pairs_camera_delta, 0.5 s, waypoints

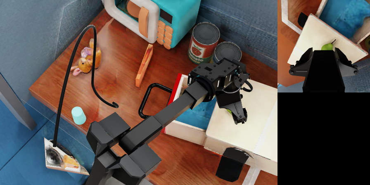R 211 35 824, 30 49 82, -17 -81 55, 47. Camera 915, 0 -41 -91

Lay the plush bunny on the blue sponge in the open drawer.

position x=-69 y=-39 z=+2 rotation rx=+1.1 ry=-5.6 rz=-4.9 grip=+6
